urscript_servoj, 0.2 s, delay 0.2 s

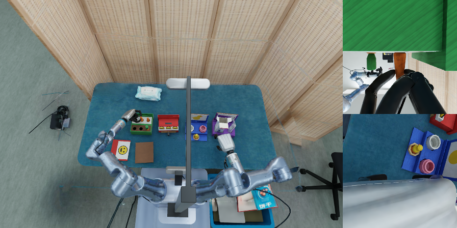R joints 17 -72 -6 -114 -86 84 -35, 303 -246 171, 24 44 -87, 89 27 38, 42, tips -9 94 120, -25 126 143, -25 80 84, -39 82 69, -57 80 62. L joints -41 -84 -5 -45 99 41 -69, 496 262 91, -1 -95 -31, 100 -1 0, 14, tips 24 95 109, 55 108 136, 46 80 85, 53 84 62, 67 80 48. Camera -134 30 1366, 47 1 -88, 3 -100 0
servoj([0.2881, -1.2576, -0.0978, -1.9835, -1.5023, 1.4630, -0.6055]) # right
rq_move(154) # right
set_thumb([-0.009, 0.094, 0.120]) # right
set_index([-0.025, 0.126, 0.143]) # right
set_middle([-0.025, 0.080, 0.084]) # right
set_ring([-0.039, 0.082, 0.069]) # right
set_little([-0.057, 0.080, 0.062]) # right
servoj([-0.7216, -1.4634, -0.0930, -0.7930, 1.7360, 0.7182, -1.2021]) # left
rq_move(219) # left
set_thumb([0.024, 0.095, 0.109]) # left
set_index([0.055, 0.108, 0.136]) # left
set_middle([0.046, 0.080, 0.085]) # left
set_ring([0.053, 0.084, 0.062]) # left
set_little([0.067, 0.080, 0.048]) # left

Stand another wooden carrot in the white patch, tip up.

rq_move(157) # right
set_thumb([-0.010, 0.093, 0.120]) # right
servoj([-0.7207, -1.4681, -0.0920, -0.7875, 1.7387, 0.7195, -1.2036]) # left
rq_move(172) # left
set_thumb([0.026, 0.094, 0.114]) # left
set_index([0.056, 0.115, 0.139]) # left
